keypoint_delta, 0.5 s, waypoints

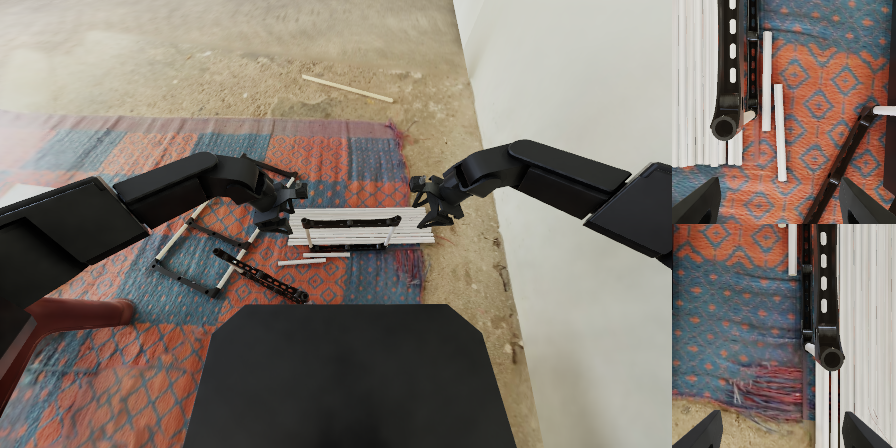R 214 467 292, -42 91 -2, 0 3 100, 61. L -122 479 281, 39 92 -3, 3 -4 -100, 61. Base. Camera 771, 0 87 49, 100 0 0

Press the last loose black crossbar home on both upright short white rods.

done
